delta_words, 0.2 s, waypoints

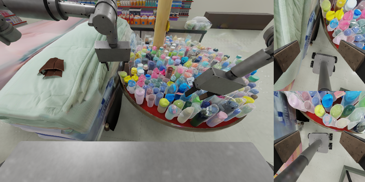R 295 373 295, -28 94 18, 96 29 -5, 78. L -122 319 460, -13 94 32, 98 8 17, 78. Base. Head 0 49. Camera 751, 0 75 66, 100 0 0

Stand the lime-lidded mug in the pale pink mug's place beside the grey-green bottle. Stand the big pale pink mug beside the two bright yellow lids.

R right 0 tipaway 0 L right 0 tipaway 0 B509497503 E500500
